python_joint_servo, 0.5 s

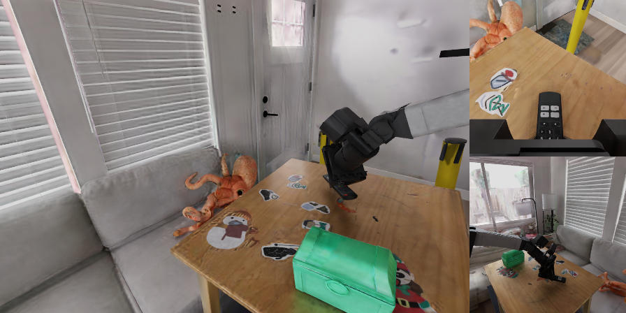R joints 2 140 117 -29 35 32, 584 -53 34, 53 -55 -65, -69 -73 5, 34. Camera 355 521 358, 71 -61 -36, -67 -74 -8
arm.servo_j([0.041, 2.437, 2.042, -0.505, 0.604, 0.560])
arm.gripper.move(0.034)

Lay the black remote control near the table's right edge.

arm.servo_j([-0.064, 2.199, 1.703, -0.242, 0.541, 0.454])
arm.gripper.move(0.023)
